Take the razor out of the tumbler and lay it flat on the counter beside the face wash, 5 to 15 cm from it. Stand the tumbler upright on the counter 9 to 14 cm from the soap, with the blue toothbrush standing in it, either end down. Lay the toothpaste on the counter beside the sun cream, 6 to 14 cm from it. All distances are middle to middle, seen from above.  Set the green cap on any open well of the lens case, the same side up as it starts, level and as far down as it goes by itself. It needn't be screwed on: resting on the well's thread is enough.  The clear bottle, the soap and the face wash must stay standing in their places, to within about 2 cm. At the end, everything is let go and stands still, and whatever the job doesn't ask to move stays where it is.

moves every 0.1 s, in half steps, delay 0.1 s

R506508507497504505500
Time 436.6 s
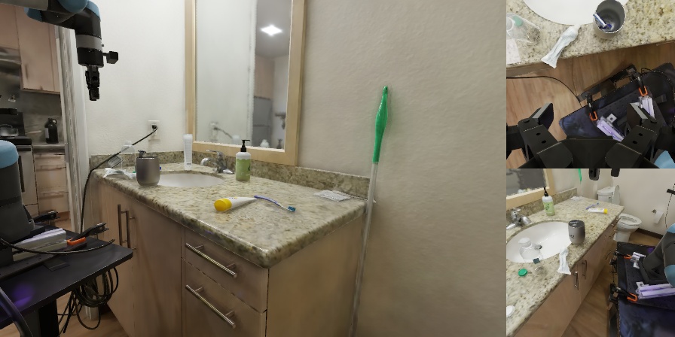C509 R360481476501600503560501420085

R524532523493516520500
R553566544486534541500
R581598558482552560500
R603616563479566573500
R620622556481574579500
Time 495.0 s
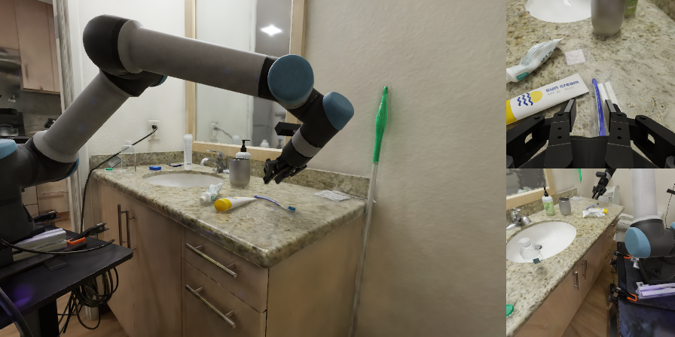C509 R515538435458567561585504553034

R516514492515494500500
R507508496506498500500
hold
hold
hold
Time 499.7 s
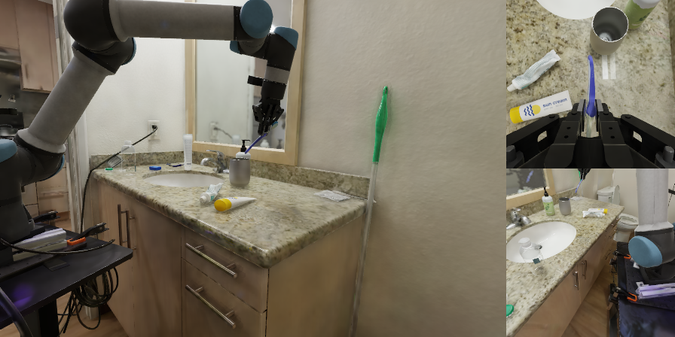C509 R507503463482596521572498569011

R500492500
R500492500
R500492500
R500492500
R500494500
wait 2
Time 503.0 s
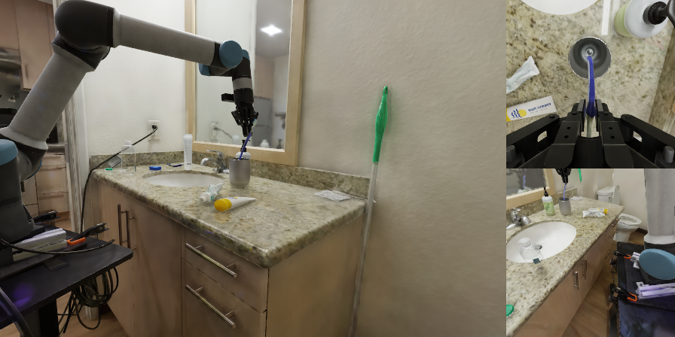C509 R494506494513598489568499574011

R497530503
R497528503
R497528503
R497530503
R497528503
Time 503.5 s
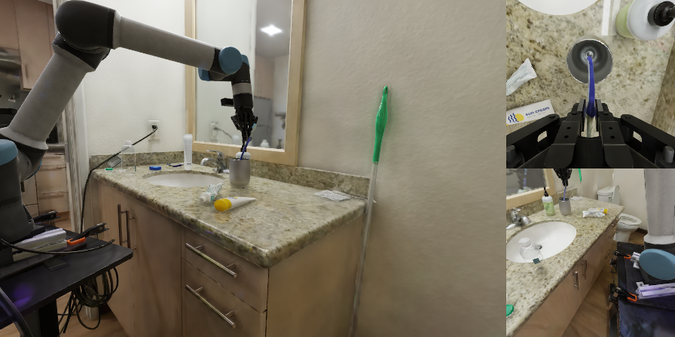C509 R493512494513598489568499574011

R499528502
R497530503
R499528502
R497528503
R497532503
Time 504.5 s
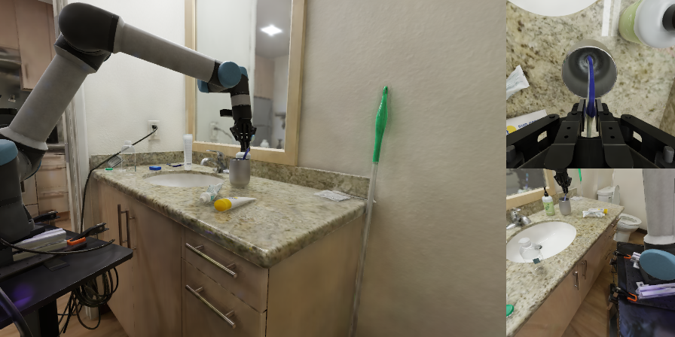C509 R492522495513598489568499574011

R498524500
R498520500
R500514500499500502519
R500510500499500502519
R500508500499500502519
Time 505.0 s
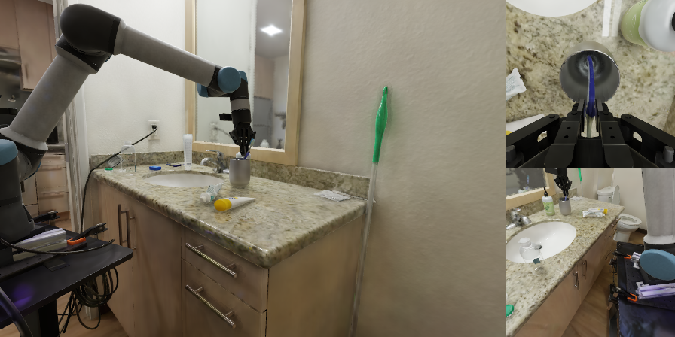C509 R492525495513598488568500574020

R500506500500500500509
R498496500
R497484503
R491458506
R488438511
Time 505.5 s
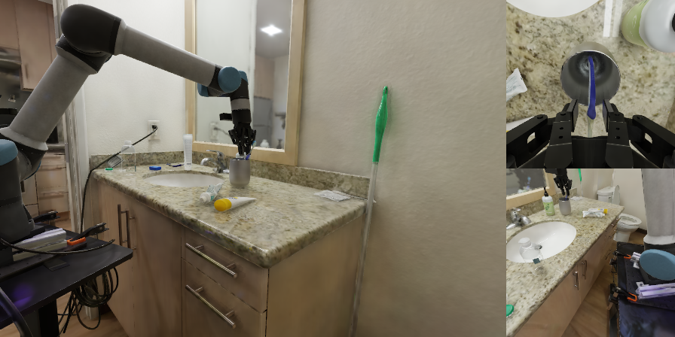C509 R492524495512599488568500574030

R485418514
R485412514
R485412514
R486418512
R490438511500500500540
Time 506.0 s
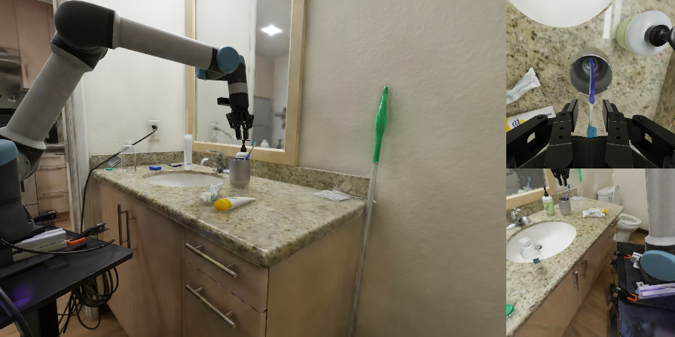C509 R489508498512599488568501574030

R493454506500500500540
R497476503500500500540
R498488500501500498540
R500494500501500498530
R498494500501500498518
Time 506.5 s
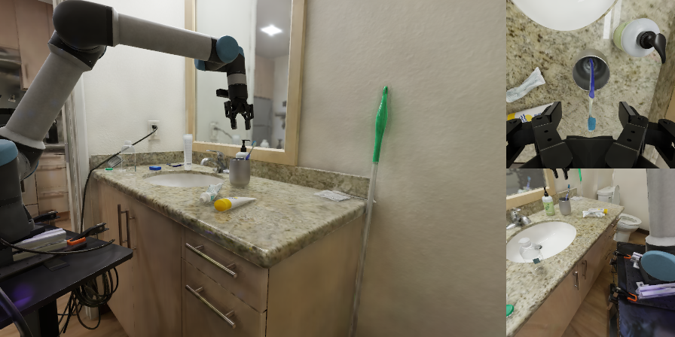C509 R488501499512599488567500574072

R498494500500500500506
R498494500
R500496500
hold
hold
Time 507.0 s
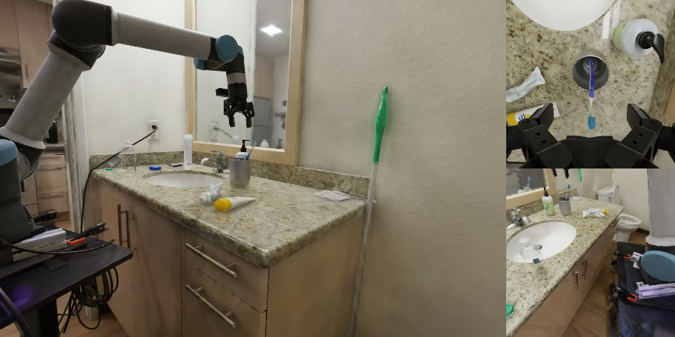C509 R488500499513599488567500574085

hold
hold
hold
hold
hold
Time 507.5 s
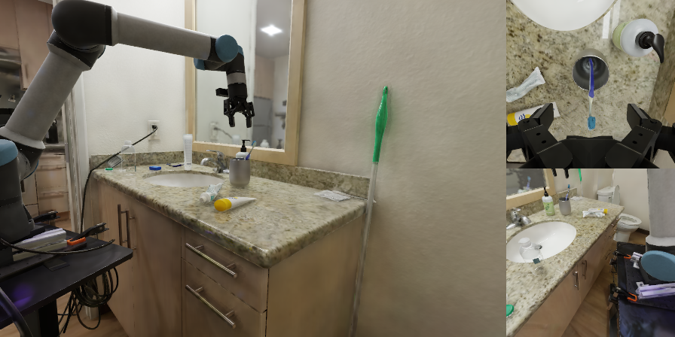C509 R488500499513599488567500574085

hold
hold
hold
hold
hold
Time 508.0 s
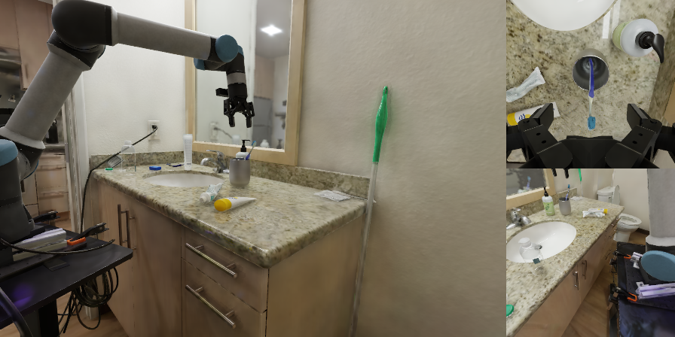C509 R488500499513599488567500574085

done
